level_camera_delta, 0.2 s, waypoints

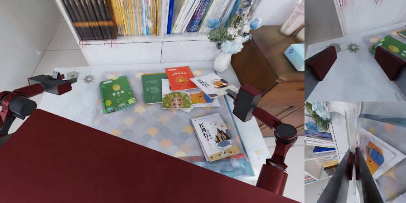R 394 605 444, -33 34 88, 12 94 -32, 4. L -443 582 514, 25 53 81, 96 0 -29, 69. Base. Head 19 57. Camera 725, 0 84 54, 100 0 0

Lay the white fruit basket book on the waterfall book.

R491500444501503501496 L500500500500500500501 E500500
